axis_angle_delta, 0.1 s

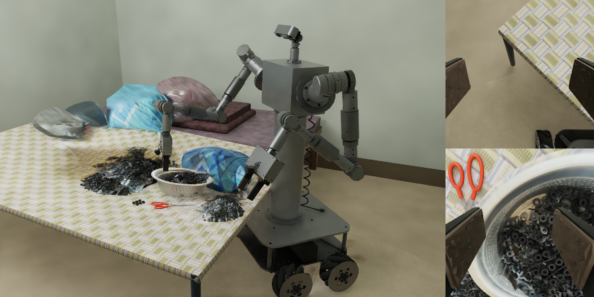R 547 -165 153, 10 9 -99, -11 -99 -10, 52. L 372 439 270, 57 0 -82, 2 -100 1, 78. Camera 890 1615 902, -32 -88 -34, -94 34 0

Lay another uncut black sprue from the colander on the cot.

right position: -3.1 -1.3 -2.6; rotation: -0.09 0.41 -0.91 12.1; gripper: 5.1
left position: 0.0 0.0 0.0; rotation: -0.97 -0.01 0.25 0.1
